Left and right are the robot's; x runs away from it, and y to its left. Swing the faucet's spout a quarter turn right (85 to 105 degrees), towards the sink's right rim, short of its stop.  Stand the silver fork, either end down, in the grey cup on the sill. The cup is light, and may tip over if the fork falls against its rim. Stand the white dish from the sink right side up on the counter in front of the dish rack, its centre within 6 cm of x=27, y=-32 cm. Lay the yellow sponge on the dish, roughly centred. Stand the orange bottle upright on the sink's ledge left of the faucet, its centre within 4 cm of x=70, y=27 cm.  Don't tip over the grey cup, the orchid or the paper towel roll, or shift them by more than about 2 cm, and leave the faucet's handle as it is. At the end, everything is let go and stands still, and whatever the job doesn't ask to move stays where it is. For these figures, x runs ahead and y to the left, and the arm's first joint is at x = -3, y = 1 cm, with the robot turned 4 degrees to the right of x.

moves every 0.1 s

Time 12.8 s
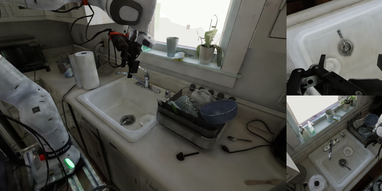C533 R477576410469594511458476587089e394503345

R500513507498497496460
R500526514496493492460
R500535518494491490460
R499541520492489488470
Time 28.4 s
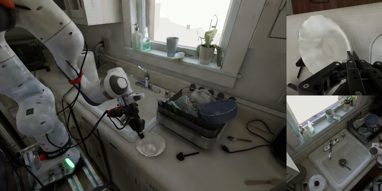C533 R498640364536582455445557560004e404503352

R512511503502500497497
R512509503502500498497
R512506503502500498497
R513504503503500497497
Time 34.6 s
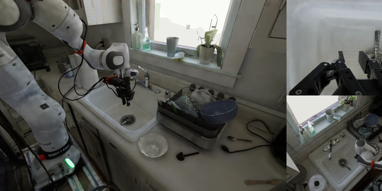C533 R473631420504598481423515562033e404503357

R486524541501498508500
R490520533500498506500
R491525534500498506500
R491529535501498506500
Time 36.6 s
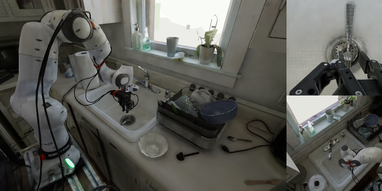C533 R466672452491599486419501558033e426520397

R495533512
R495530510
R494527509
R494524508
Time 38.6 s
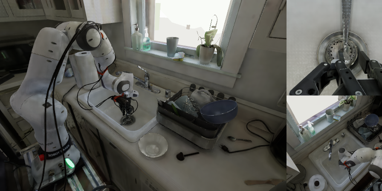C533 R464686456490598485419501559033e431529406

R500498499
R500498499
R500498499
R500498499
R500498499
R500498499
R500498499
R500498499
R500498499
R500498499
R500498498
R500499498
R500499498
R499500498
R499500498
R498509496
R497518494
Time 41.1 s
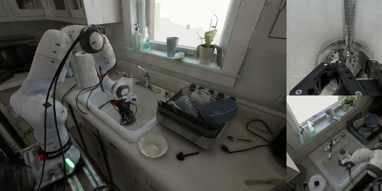C533 R463693453490598484420501559033e433533408

R502518504
R502519504
R502519504
R502516505
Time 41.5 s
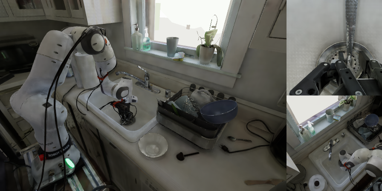C533 R462696452490598484420501559033e433535409

R503513506
R503511507
R504509508
R503509506
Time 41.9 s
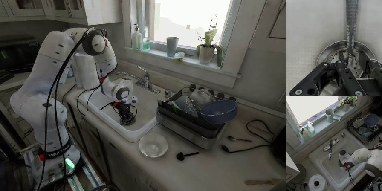C533 R463697453491598485420501559033e434536410

R501507504
R500504502
hold
hold
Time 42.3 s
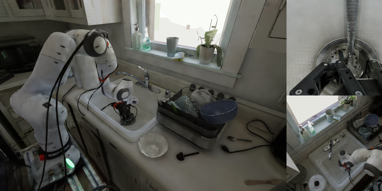C533 R463699454491598485420501559033e434538411

hold
hold
hold
R499499499500499501467
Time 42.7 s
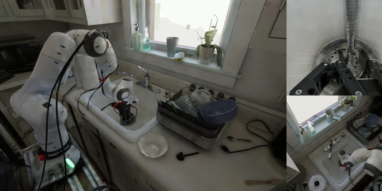C533 R463699454490598486420501560031e435538411

R499499499500499501467
R500499499500499501471
R500499499500500500482
R500499499500500500490
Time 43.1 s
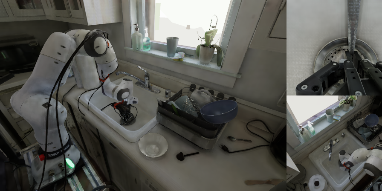C533 R463699454490598486419500559010e435537411

R499499499500500500490
R499499499500500500490
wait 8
R500475499
R500451499
R501428500
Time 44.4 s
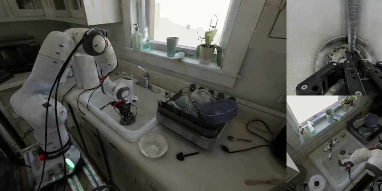C533 R463694455490599487419500559010e433534409

R502412499501499500490
R501430497
R505431496502499498490
R509432495504499497490
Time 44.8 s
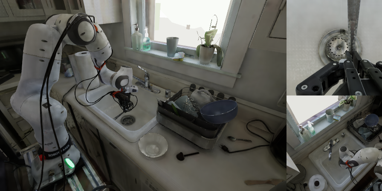C533 R465673457491599490419499559010e427521398

R516427498506498496490
R521420501508498495490
R524417503510498494490
R526416504511497493490
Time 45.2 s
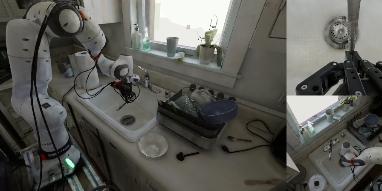C533 R471652460497600500418498557011e421512386

R526418504512497493490
R526420505513497493490
R526421506513497493490
R526422506513497493490
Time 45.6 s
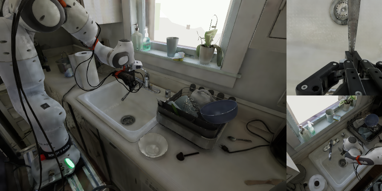C533 R480629464506599515416497554010e413506373

R526423507513497492490
R527423508513497492490
R528422510513497492490
R530421513513497492490
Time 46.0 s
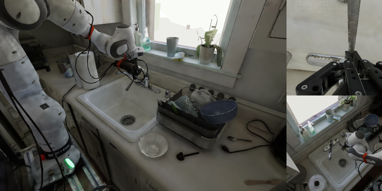C533 R487607466513595529414497551010e407504364

R531421514513497493490
R532422515513497493490
R532422515513497493490
R532423514513496493490
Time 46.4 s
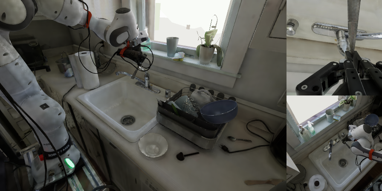C533 R496584471520588543413496548011e404503358

R532422515513496493490
R533422515513496493490
R532422516513496492490
R532423517513496492490
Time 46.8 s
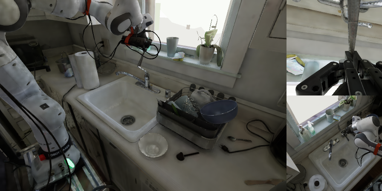C533 R505561474526578556411497545011e404503356

R533424519513496492490
R534424521514496493490
R537427526514496492490
R542430531514496492490
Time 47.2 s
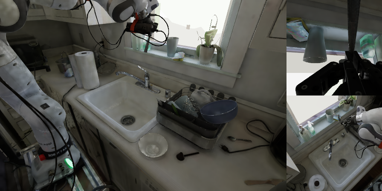C533 R513538477530566569409497542010e405503356

R548437539514497492490
R554442545514497491490
R554457548512498492490
R553470549510499492490
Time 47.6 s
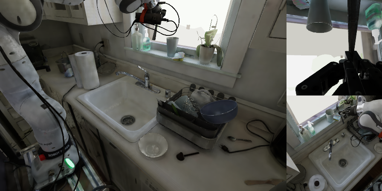C533 R525522486532553579408497539011e411504364

R551479549509500493490
R542485540506500494490
R541490540506500495490
R542492540506500495490
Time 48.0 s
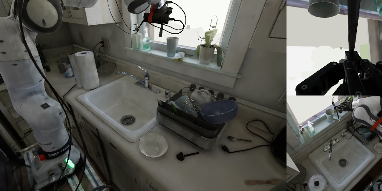C533 R534519495533546583408497538011e419508374

R544493541507501494490
R540496536505501495490
R537497535505501495490
R533497532504500496490
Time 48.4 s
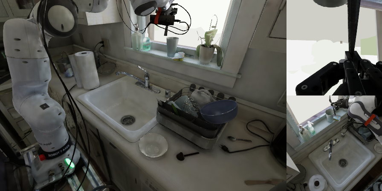C533 R543519503534540585408498538011e426513382

R530495529504500496490
R526495526504500496490
R522496524503500496490
R519496521503500497490
